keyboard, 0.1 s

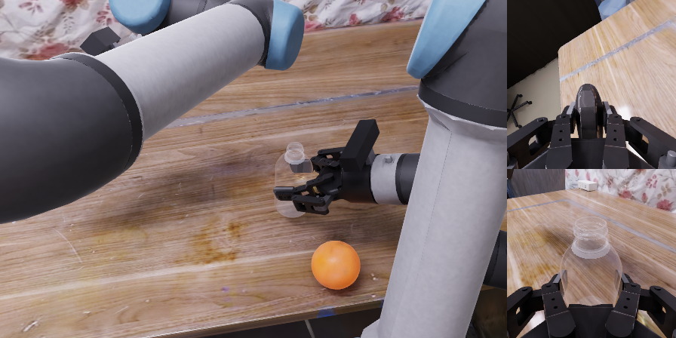R 62 751 703, -82 42 39, 43 1 90, 56. L -263 633 659, -70 63 -32, 2 47 88, 30. Camera 845, 0 72 70, 100 0 0

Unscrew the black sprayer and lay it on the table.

R> d23 w11 e3 x40 L> a14 f22 w3 k1 e1 j5 x30
